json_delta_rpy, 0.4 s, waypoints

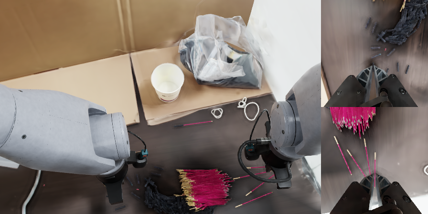R 291 -268 13, 0 -1 -100, 100 -9 0, 0. L 314 78 12, 0 -1 -100, -100 -4 0, 4. Camera 100 7 845, 41 -6 -91, -16 -99 0

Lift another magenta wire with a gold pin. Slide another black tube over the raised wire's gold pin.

{"right": {"position": {"x": 24.1, "y": 6.4, "z": 62.3}, "rotation": {"roll": 0.4, "pitch": 3.2, "yaw": 0.9}, "grip": 0.00}, "left": {"position": {"x": 5.4, "y": -2.4, "z": 31.6}, "rotation": {"roll": 0.3, "pitch": -8.5, "yaw": -0.4}, "grip": 0.00}}
